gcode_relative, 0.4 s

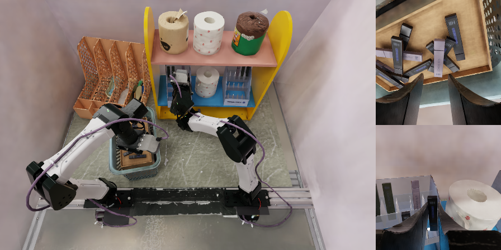R 479 -35 271, 96 -21 20, -23 -97 11, 13. L 173 197 194, 4 -13 -99, -96 26 -7, 35. Camera -178 -8 951, 51 -3 -86, -1 -100 3

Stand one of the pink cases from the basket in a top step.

T1 G91 G1 X2.7 Y-0.5 Z-2.5 A-0.1 B0.0 C-0.1 S0.0
T2 G91 G1 X2.6 Y-1.8 Z-4.8 A1.0 B1.2 C0.0 S35.1
